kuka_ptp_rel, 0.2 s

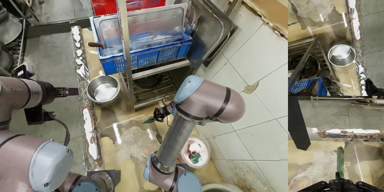R joints 62 -48 124 -131 -59 37, 416 -137 401, -19 68 -71, 96 27 0, 1. L joints 73 -125 112 -104 -81 -15, 387 280 964, 49 0 -87, -1 100 0, 88. Camera 123 -8 1427, 44 -6 -89, -7 -100 3

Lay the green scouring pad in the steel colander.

R: GRIP(0.0)
L: PTP_REL {A1 -0.88, A2 4.43, A3 1.22, A4 -6.07, A5 -1.69, A6 2.04}
